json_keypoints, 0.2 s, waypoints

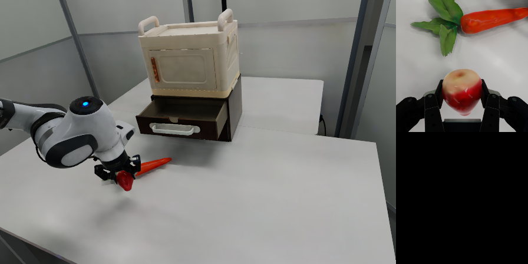R 502 43 103, 22 22 -95, 71 -70 0, 54. Camera 130 -555 667, 68 49 -55, 52 -85 -13
{"arm": {"points": [475.9, 16.6, 217.4, 476.0, 69.1, 103.2, 528.8, 16.7, 103.4]}}

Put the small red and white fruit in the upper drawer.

{"arm": {"points": [488.2, 12.1, 230.5, 504.6, 50.4, 116.6, 528.1, 24.7, 116.7]}}
